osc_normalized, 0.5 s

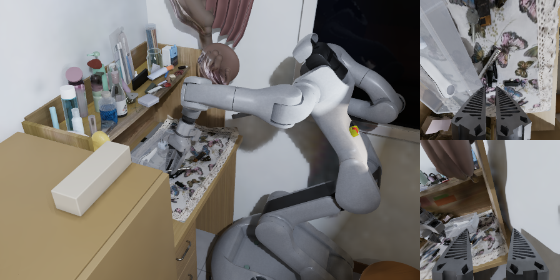R 327 -264 174, 91 0 -41, -12 -96 -27, 118. L 520 96 47, 24 31 -92, -91 41 -10, 28. Camera -124 1236 1090, 31 -77 -56, -93 -37 0

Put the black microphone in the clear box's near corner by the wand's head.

[0.000, 0.000, 0.000, 0.000, 0.000, 0.000, -0.97, 0.032, 0.062, -0.122, 0.000, 0.000, 0.000, 0.54]
